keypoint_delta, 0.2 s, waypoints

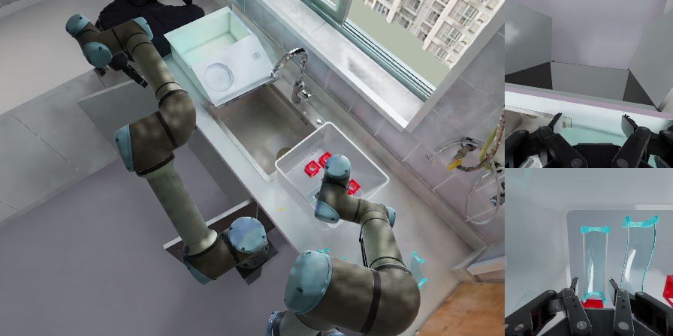R 323 1166 420, 22 97 4, -60 10 80, 50. L -450 1030 874, 37 93 6, -63 20 75, 88. Camera 1928, 0 91 42, 100 0 0

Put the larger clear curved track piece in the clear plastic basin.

R482435477489504501506499502 L500500500500500500500500500
